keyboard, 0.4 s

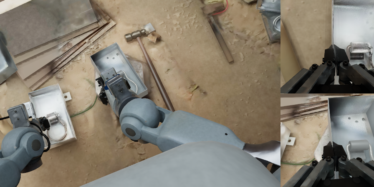R -110 1081 380, -37 73 58, 85 0 53, 2. L -325 1146 272, -15 89 43, 94 0 34, 2. Camera 1189, 0 95 30, 100 0 0

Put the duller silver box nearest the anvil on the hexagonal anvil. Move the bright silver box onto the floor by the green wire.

R> f4 w1 x2 L> f3 x2
